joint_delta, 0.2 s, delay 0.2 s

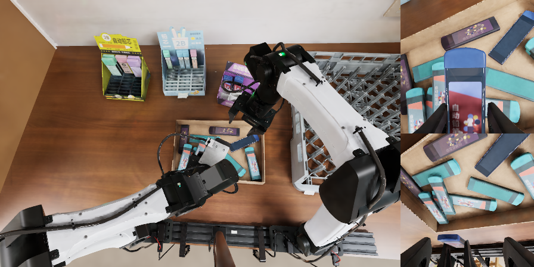R joints 24 108 98 -80 -21 52, 297 -53 173, -15 33 -93, -50 -84 -22, 60. L joints -63 72 39 -26 -32 -27, 215 34 119, 67 -15 -73, -37 -92 -16, 30. Camera 40 10 750, 37 9 -93, 5 -100 -7

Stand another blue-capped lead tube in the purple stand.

R516509488497406525501 L498410458530506667489
